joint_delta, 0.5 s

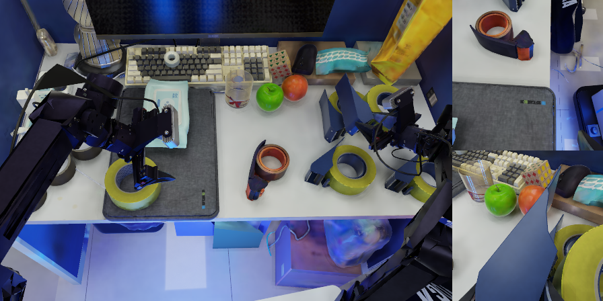R joints -42 100 72 -24 -59 -44, 403 -475 173, 80 41 -44, 42 -91 -7, 41. L joints -28 114 113 -66 41 61, 355 0 219, -7 -72 -69, -99 10 -1, 87. Camera -14 -3 858, 49 -15 -86, -20 -98 6

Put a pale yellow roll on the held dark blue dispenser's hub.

R492563503740655694459 L500500500499503501501
